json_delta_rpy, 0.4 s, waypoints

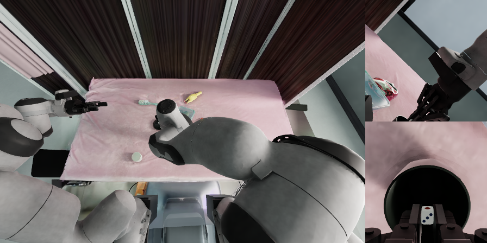R 387 56 105, 0 1 -100, 46 -89 0, 9. L 487 399 263, 5 -100 1, -70 -3 71, 85. Camera 119 -5 877, 42 0 -91, 0 -100 0

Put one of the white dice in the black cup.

{"right": {"position": {"x": 6.7, "y": 3.3, "z": -27.3}, "rotation": {"roll": -0.2, "pitch": 0.3, "yaw": -0.2}, "grip": 0.00}, "left": {"position": {"x": 0.3, "y": -0.5, "z": -0.1}, "rotation": {"roll": 0.1, "pitch": 0.0, "yaw": 0.0}, "grip": 0.99}}
